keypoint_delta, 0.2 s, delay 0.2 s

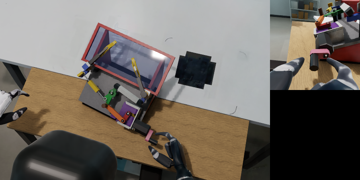R 62 1237 372, -83 26 49, 47 -13 87, 42, tips 2 85 170, 1 144 182, -12 97 120, -32 101 120, -51 103 119. L -346 1101 457, 64 69 34, 18 -57 80, 36, tips -13 106 157, -14 164 162, 5 116 106, 20 117 104, 41 119 105. Camera 1315, 0 91 41, 100 0 0

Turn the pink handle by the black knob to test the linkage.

R499500499501499503496501495t500499500 L501498500502496504501502498t500500500i500500500m500500500
